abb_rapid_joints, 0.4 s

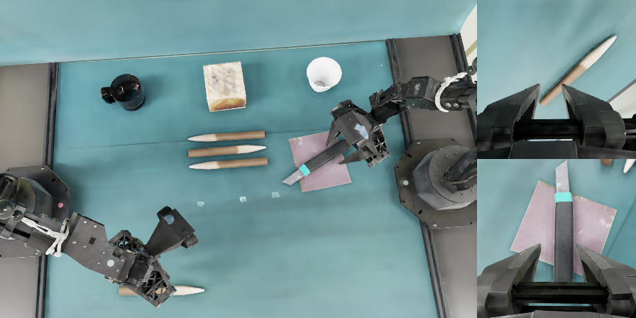R joints -48 -7 64 59 40 -125, 86 -242 40, -27 50 -82, 88 47 0, 45. L joints -27 3 32 0 55 -65, -148 181 78, -1 -1 -100, -79 -62 1, 28. Camera -184 -9 965, 28 -1 -96, -7 -100 -1
T_ROB_R: MoveAbsJ [-48.1,-6.8,63.6,59.1,40.5,-125.1], vmax, fine, tool0;
T_ROB_R: g_MoveTo 44.9;
T_ROB_L: MoveAbsJ [-26.9,2.7,31.7,-0.3,54.6,-64.9], vmax, fine, tool0;
T_ROB_L: g_MoveTo 28.4;

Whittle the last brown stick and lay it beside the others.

T_ROB_R: MoveAbsJ [-48.7,-8.0,62.7,57.7,41.5,-123.5], vmax, fine, tool0;
T_ROB_R: g_MoveTo 46.1;
T_ROB_L: MoveAbsJ [-33.8,2.7,35.2,-0.1,51.7,-51.2], vmax, fine, tool0;
T_ROB_L: g_MoveTo 29.1;
